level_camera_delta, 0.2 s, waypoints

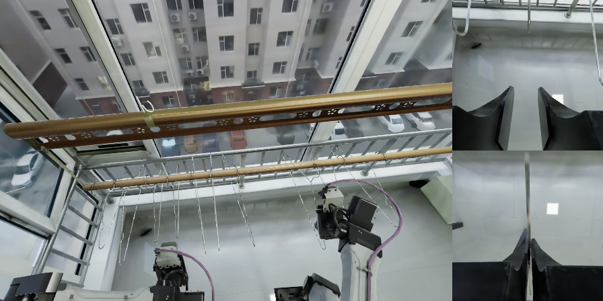R 297 746 263, -13 77 63, 99 6 13, 3. L -188 782 160, -10 50 86, 99 -1 12, 29. Camera 859, -2 78 63, 100 3 0

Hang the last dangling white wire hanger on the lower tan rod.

R517497531507507492497 L500500500500500500501
